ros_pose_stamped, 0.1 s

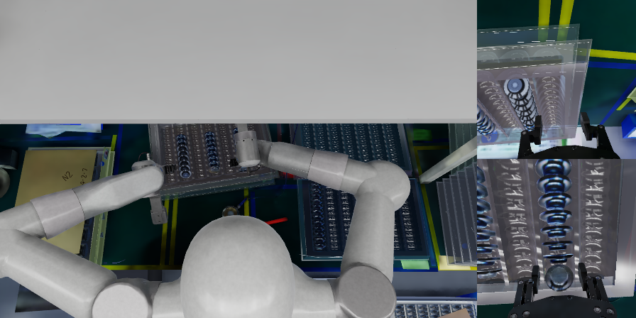R 424 -7 79, 18 3 -98, 14 -99 -1, 52. L 395 255 125, 40 5 -91, -13 99 0, 52. Camera 36 4 1222, 33 0 -94, -1 -100 -1
right_pose: {position: {x: 0.4240, y: -0.0074, z: 0.0795}, orientation: {x: -0.993, y: -0.072, z: -0.091, w: 0.009}}
right_gripper: {position: 0.0517}
left_pose: {position: {x: 0.3954, y: 0.2548, z: 0.1253}, orientation: {x: -0.065, y: 0.976, z: 0.013, w: 0.207}}
left_gripper: {position: 0.0517}

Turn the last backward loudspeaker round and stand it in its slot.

right_pose: {position: {x: 0.4170, y: -0.0093, z: 0.0804}, orientation: {x: -0.993, y: -0.073, z: -0.091, w: 0.008}}
right_gripper: {position: 0.0522}
left_pose: {position: {x: 0.3952, y: 0.2546, z: 0.1252}, orientation: {x: -0.066, y: 0.976, z: 0.014, w: 0.206}}
left_gripper: {position: 0.0521}
